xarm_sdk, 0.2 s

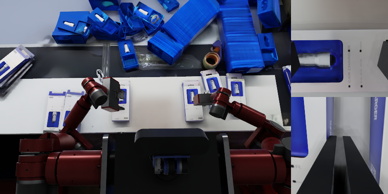R 334 -247 29, 11 9 -99, 4 -100 -9, 0. L 340 185 76, 0 -40 -92, -100 1 0, 78. Camera -16 48 1285, 29 1 -96, -1 -100 -1
right.set_servo_cartesian([334.4, -246.9, 28.8, -174.7, -6.3, 1.5])
right.set_gripper_position(0)
left.set_servo_cartesian([340.3, 185.5, 76.4, -179.8, -23.6, -90.5])
left.set_gripper_position(849)

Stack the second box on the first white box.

right.set_servo_cartesian([334.2, -235.7, 27.7, -170.3, -6.4, 1.1])
left.set_servo_cartesian([339.2, 176.6, 76.3, -179.8, -23.6, -90.3])
